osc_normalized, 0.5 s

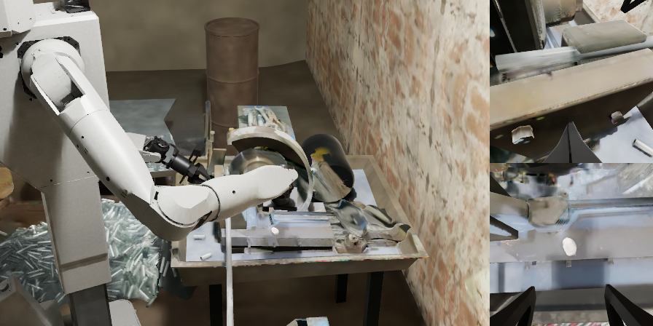R 587 -266 180, 21 49 -84, 90 -43 -3, 59. L 456 -27 174, 67 -59 -46, -65 -76 1, 0. Camera -171 -1661 1260, 36 79 -50, 91 -42 0

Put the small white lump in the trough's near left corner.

[0.123, 0.105, -0.334, -0.118, 0.030, 0.373, 0.03, 0.110, -0.043, -0.004, -0.001, 0.002, -0.003, 0.99]
